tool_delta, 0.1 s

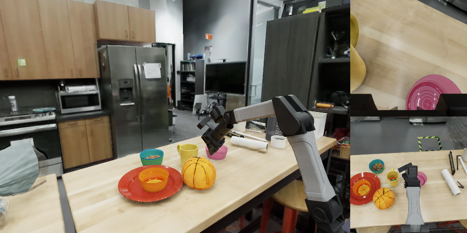R 183 411 918, -41 75 52, 57 -23 79, 32. Camera 458, -1 23 97, 100 2 0

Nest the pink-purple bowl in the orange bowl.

R501501502499500501500
